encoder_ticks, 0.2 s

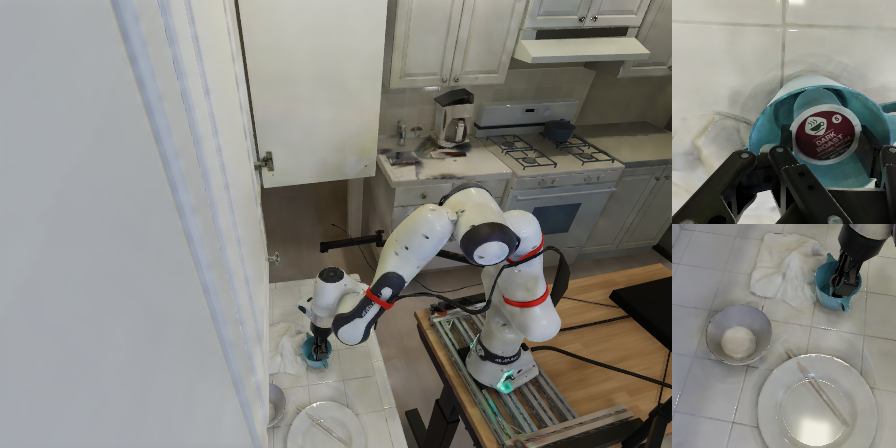R joints -3 19 -14 -132 15 159 -24, 531 -170 56, 14 -2 -99, 9 100 -1, 50. Camera 656 510 1082, -21 -77 -60, -96 26 0
2011,2259,1893,541,2218,3855,1771,50

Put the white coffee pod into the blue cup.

1998,2275,1905,556,2234,3854,1752,9
